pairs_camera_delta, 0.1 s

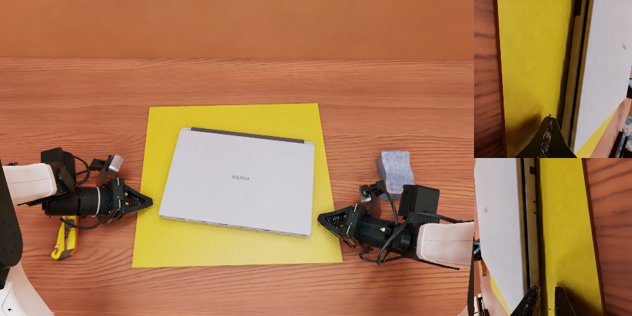R 186 132 759, -75 -10 66, 53 51 68, 8. L -196 95 782, 82 8 57, 54 -44 -72, 0. Camera 753, -1 -47 -88

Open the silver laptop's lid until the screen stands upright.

R: position x=-8 y=+9 z=+8 rotation rx=-3.6 ry=+1.0 rz=+1.3 grip=-1 | L: position x=+11 y=+4 z=+14 rotation rx=-0.4 ry=+1.0 rz=+1.7
